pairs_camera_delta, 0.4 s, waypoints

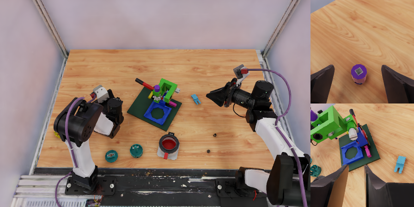R 226 -41 883, -77 -43 47, 63 -37 68, 27. L -274 -9 1057, -64 -54 55, 76 -57 32, 76. Camera 954, -2 -52 -86

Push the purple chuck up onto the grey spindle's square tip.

R: position x=+0 y=+0 z=+0 grip=+1 | L: position x=+0 y=+17 z=+35 rotation rx=+0.7 ry=+0.1 rz=+0.0 grip=-17
